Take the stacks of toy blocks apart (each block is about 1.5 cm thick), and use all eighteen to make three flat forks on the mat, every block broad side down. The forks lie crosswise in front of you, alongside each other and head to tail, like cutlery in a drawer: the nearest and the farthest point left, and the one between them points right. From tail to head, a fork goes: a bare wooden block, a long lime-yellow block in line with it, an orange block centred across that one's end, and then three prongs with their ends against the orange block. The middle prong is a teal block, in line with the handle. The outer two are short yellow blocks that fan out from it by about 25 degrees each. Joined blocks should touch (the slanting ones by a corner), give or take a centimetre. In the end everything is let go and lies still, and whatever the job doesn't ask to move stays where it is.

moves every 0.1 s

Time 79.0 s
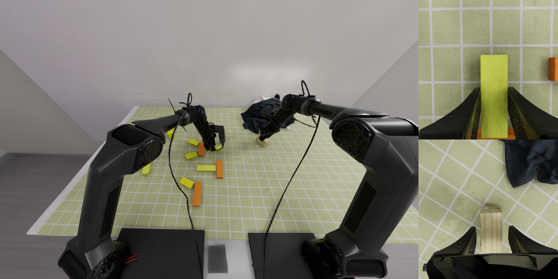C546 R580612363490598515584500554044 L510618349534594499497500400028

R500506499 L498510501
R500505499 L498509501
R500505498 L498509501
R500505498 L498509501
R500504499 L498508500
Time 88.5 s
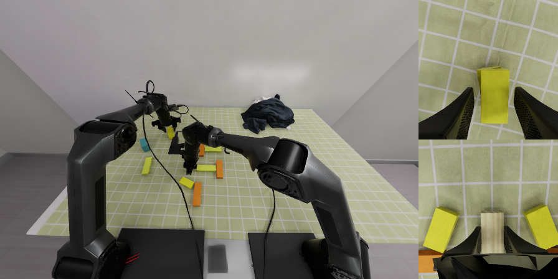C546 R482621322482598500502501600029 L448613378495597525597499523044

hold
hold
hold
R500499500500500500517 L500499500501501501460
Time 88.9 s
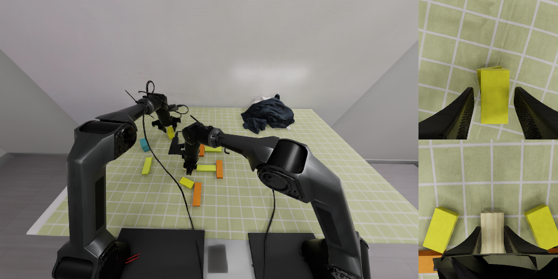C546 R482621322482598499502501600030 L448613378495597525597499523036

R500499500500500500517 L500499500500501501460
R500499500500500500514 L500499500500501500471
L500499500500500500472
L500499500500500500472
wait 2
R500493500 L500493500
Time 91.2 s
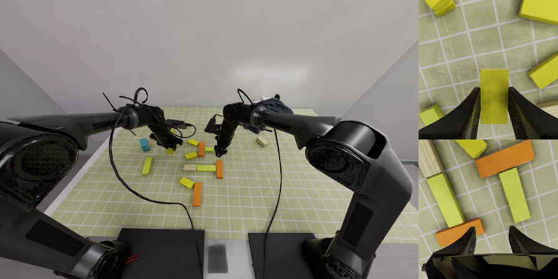C546 R518610337484599503535503594045 L460608339503598519596502474028

R542498518501512499500 L515502464500513498490
R542499518500512499500 L515502464500513499490
R542499518501512499500 L515503464500513499490
R542499517501512499500 L515503464500512498490
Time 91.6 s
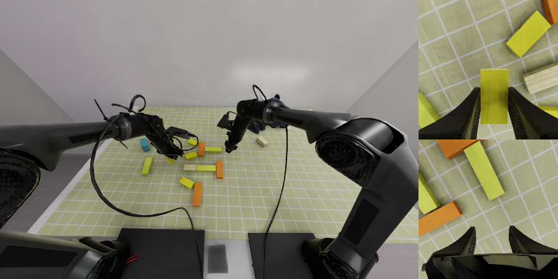C546 R531609343485599505547503588045 L464608327507598518591501459028

R542499516501512499500 L514503464500512498490
R542499517501512499500 L514503464500512498490
R543500517501512499500 L514504464500513498490
R543500517501512499500 L514504463500513498490
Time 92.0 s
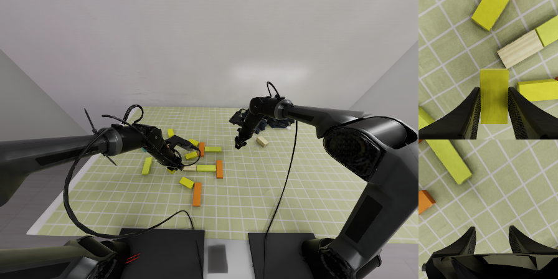C546 R544609348486599507558502581045 L468609315510598517584500446028

R543500516501512499500 L515504463500513498490
R542501516501512499500 L514505463500512498490
R542501517501512499500 L514505464500512498490
R542501518501512499500 L514506463500512498490
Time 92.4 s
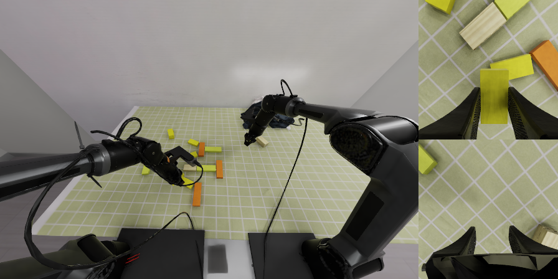C546 R557609353487599509568502573045 L472610302514598515574500433028

R542502519501512500500 L514506463500512498490
R540502517501512500500 L513506464500512498490
R536503515500511500500 L512506468500512498490
R525502510500508499500 L508505478500508499490
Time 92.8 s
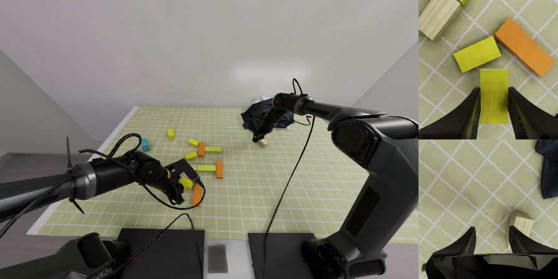C546 R569610359489599512576501564045 L476611292517598513564499423028

R520502508500508499500 L507505481500508499490
R518502506500509500500 L506505483500508498490
R516502505500508500500 L504505486500507498490
R516502505500509500500 L504505487501508498490
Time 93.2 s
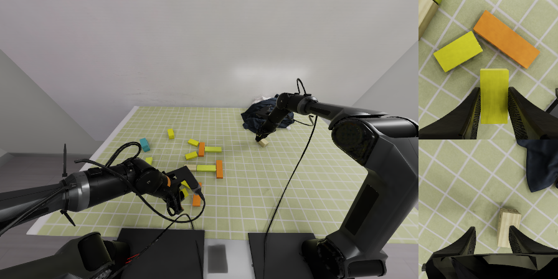C546 R573610360489599513581502558045 L477612287519597512556499417028

R514501506500509500500 L505504488501509498490
R512501506500508499500 L504504490500507499490
R512501505501508499500 L503504491500507499490
R512501504500509499500 L503504491500508499490
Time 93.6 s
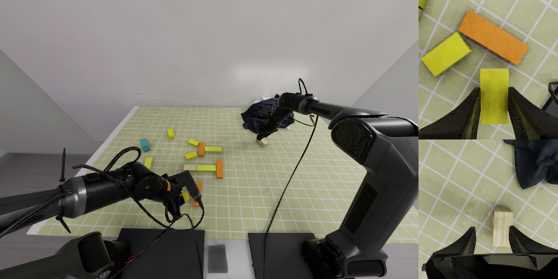C546 R575610362489598514586502551045 L478613284521597511548500412028

R511501503500507499500 L502504492500507499490
R512502504501506499500 L503504492500506498490
R513502505501506499500 L503505491500505498490
R511502504501505499500 L502504493500503499490
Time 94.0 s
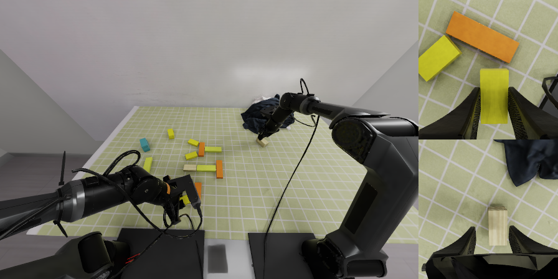C546 R577610362490598514589502546045 L479614282522597510541500409028

R509502503501503499500 L501503495
R506501503 L501502497
R505501502 L500502498
R505501502 L500502498
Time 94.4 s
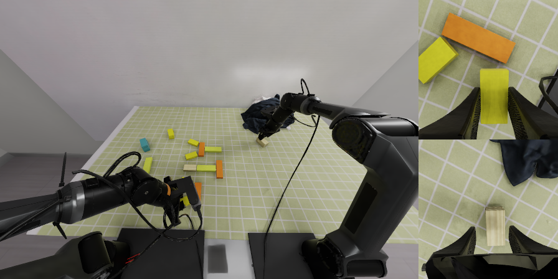C546 R578611363490598515589502545045 L479614282523597510540500408028

R505501502 L499502498
R505501501 L499501498
R504501501 L500501499
R502501501
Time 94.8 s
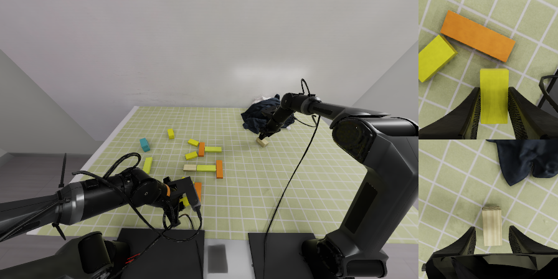C546 R579611363491598516590501544045 L479615281523597510540500408028

hold
hold
hold
hold
R500502499500498500500 L500503499
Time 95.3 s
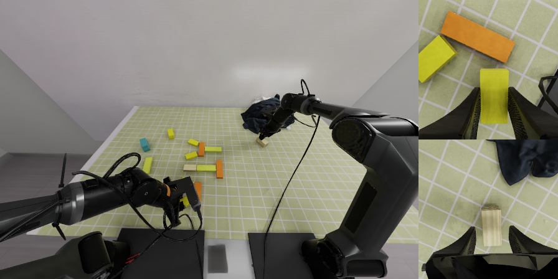C546 R579611363491598515590501544045 L479615281523597510540500409028

R500504498500496499500 L501505499
R500509498500497500500 L501509499
R500512497 L501511500
R500513497 L500511500
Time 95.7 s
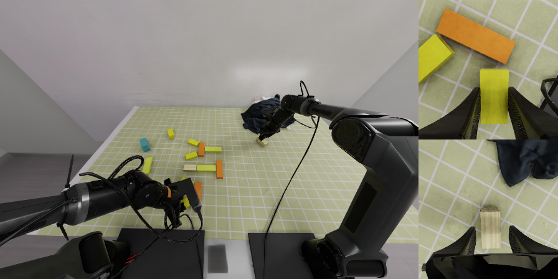C546 R579613364491598516589500546045 L480617281523597510541500409028

R499512497 L500510500
R499512497 L500510500
R499512497 L500510500
R499512496 L500510500500502500490
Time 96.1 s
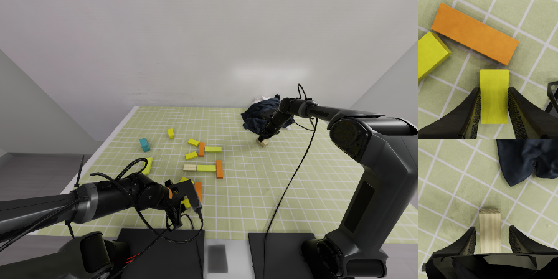C546 R580616364492598516589500546045 L480620281524597510542499409028

R499509496 L500507500
R498506496 L500504500
R498504497 L500502501
R498503497 L499502501
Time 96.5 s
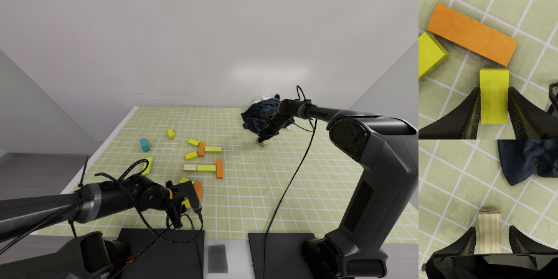C546 R580617364492598516589500546045 L480621281524596510541499409028

R498503497 L499502501
R498503497
R498502497
R499502497
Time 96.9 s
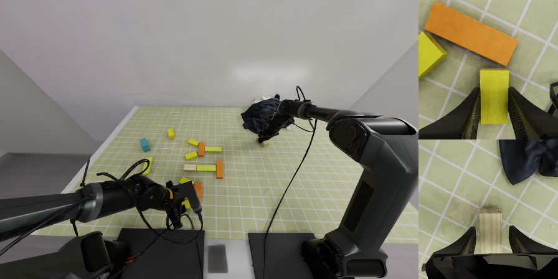C546 R580617363492598516589500547045 L480621281524597510540499408028

R499501498
hold
hold
hold
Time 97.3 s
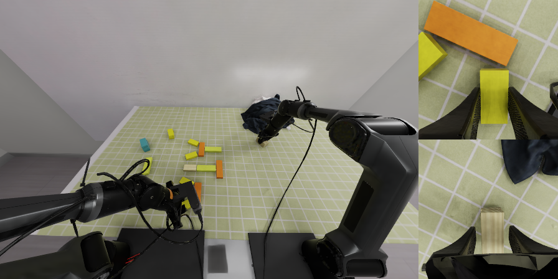C546 R579618363491598515588501547045 L480621281524597510540499408028

R500499500500500500460 L500500501500500500518
R500500500500500500460 L500500500500500500518
R500500500500500500470 L500500500500500500514
R500499500500500500471
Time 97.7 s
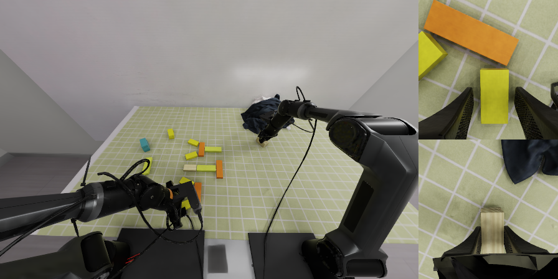C546 R579618363491598515588501547029 L480621281524597509540499408045

R500500500500500500471
R500500500500500500471
R500493500 L500493500
R500487500 L500487500
R493485498499496500490 L498482502
R485483497500493500490 L494479503
R477484496501489499490 L484484510499496502500
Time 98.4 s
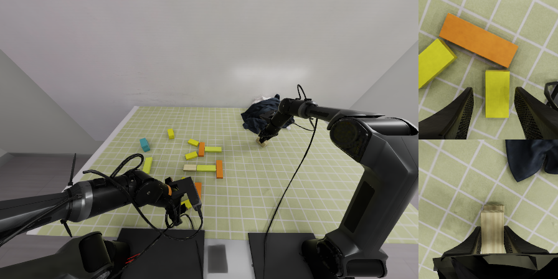C546 R578616361491599513587502549029 L480616283525596510541499409045

R471487495501486499490 L475489517497492502500
R467490494500484499490 L469493522496488502500
R468492492500484499490 L468494524495486502500
R469492492500484499490 L468496524494483502500
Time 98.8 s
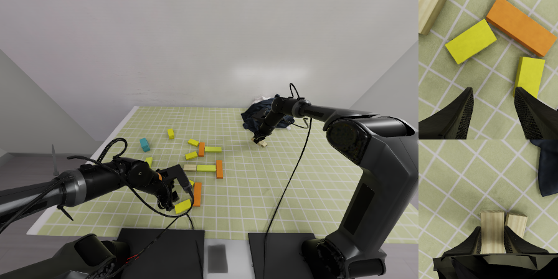C546 R569614359490599511577501563029 L470614291521597511555497417045

R469492493500484500490 L468498523493482502500
R468493492500484500490 L467499523493482502500
R468494492500484500490 L467499523493482502500
R468494492501484500490 L467499523493482502500
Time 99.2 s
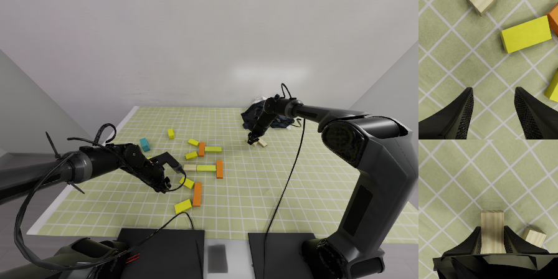C546 R560614357488599509565501576029 L460613300518598510573494432045

R468493493501483500490 L467500523493482503500
R468494493501483500490 L466501523493482503500
R468494492500484500490 L466501523494481503500
R468495492500484500490 L465501523494481503500
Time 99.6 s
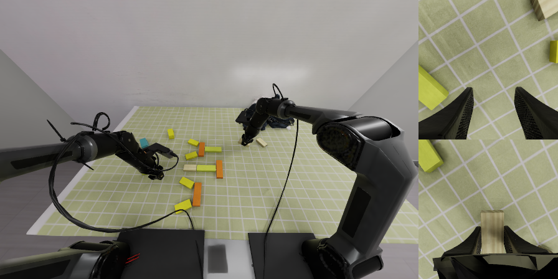C546 R550613355486599507551501586029 L449613310513599508586492450045

R468496492500484500490 L466501523494481503500
R468499492500484500490 L468501521494481504500
R470500492500484500490 L472501518495481503500
R478499494500489500490 L480501510496487503500
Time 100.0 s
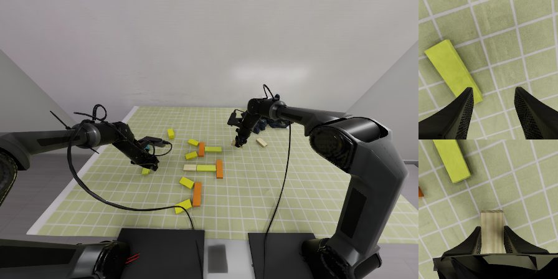C546 R541613352485599505535500594029 L440614318509599506595493470045

R480499495500489500490 L483501507496487503500
R480499495500488501490 L485501506495486503500
R483499496500490501490 L488500505496488502500
R484499496500489501490 L489500504496486503500
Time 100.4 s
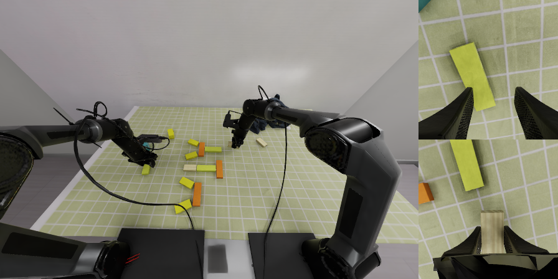C546 R537614351484599504525500597029 L436615321506600505599494485045

R485499496500488500490 L490500503496485503500
R488499497500489500490 L491500501497487502500
R489499497500489500490 L491500501497488503500
R489499497500489501490 L491500501497487503500
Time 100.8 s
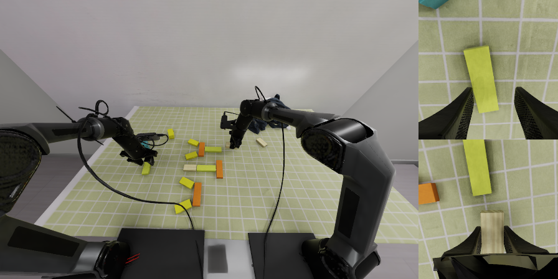C546 R534614351483599502514500599029 L434615323504600504600496500045

R490498497500491501490 L493500500497489503500
R489498497500492501490 L493500500497490502500
R488499497500492501490 L493500501497491502500
R490499497500494500490 L494500500497494502500
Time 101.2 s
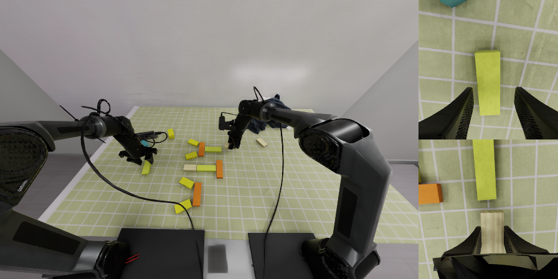C546 R532615350482598501506500600029 L432615325502600503599498512045

R493498497500496500490 L495500498498497502500
R495498498 L496499497
R496497499 L497499497
R497497499 L497499497
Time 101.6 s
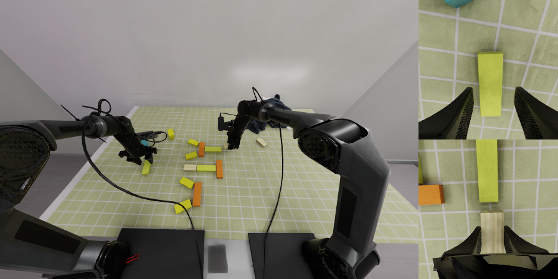C546 R531615350482598501504500600029 L432615325501600502599498513045

R496497499 L497499497
R497498499 L498499497
R498499499 L499499498
hold
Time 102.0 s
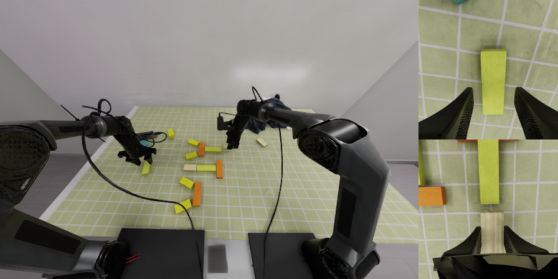C546 R530614350482598501503500600029 L431615324500600501599500513045

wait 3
R499502500 L501501501
R497505500500499500490 L501504502
R497509501 L501508502
R498511501 L501510502
